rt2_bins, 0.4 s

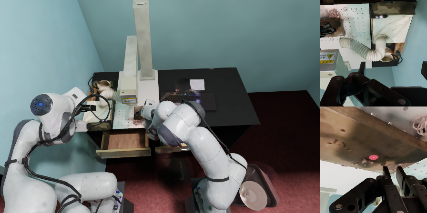R 570 121 48, 56 37 -74, -55 84 0, 17. L 354 360 425, 52 3 -85, 1 100 4, 88. Camera -139 -8 1150, 56 -2 -83, -4 -100 0

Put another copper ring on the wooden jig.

0 128 128 128 128 128 128 255 128 128 128 128 128 128 0
